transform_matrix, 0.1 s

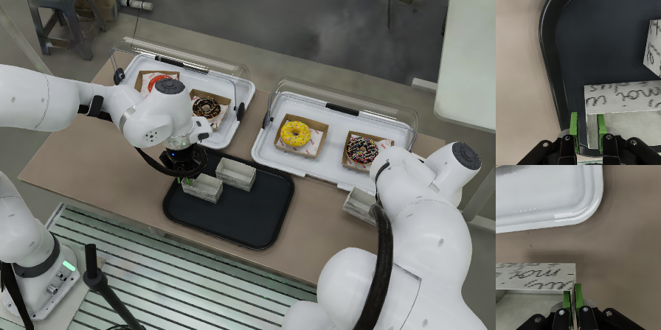R 393 -450 75, 3 24 -97, -9 -97 -24, 7. L 322 108 46, -13 -5 -99, -2 -100 5, 25. Camera -245 -293 1142, 52 19 -84, 35 -94 0
right matrix: 0.995 -0.093 0.025 0.393 -0.096 -0.966 0.241 -0.450 0.002 -0.242 -0.970 0.075; gripper: 0.007
left matrix: 0.992 -0.017 -0.129 0.322 -0.023 -0.999 -0.048 0.108 -0.128 0.051 -0.991 0.046; gripper: 0.025

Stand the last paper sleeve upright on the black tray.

right matrix: 0.995 -0.092 0.026 0.392 -0.096 -0.966 0.241 -0.449 0.002 -0.242 -0.970 0.079
left matrix: 0.991 -0.017 -0.129 0.322 -0.024 -0.999 -0.048 0.108 -0.128 0.050 -0.990 0.046
